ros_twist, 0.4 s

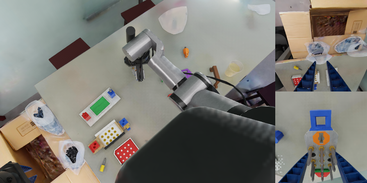R 515 -305 56, 22 -13 -97, 50 86 0, 58. L 351 311 188, 15 -5 -99, 99 0 15, 25. Camera 142 -1 886, 28 -23 -93, -64 -76 0

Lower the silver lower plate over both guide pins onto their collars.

right_twist: {linear: {x: -0.001, y: 0.000, z: 0.010}, angular: {x: 0.00, y: 0.00, z: 0.00}}
right_gripper: {position: 0.045}
left_twist: {linear: {x: 0.000, y: 0.000, z: 0.000}, angular: {x: 0.00, y: 0.00, z: 0.00}}
left_gripper: {position: 0.025}
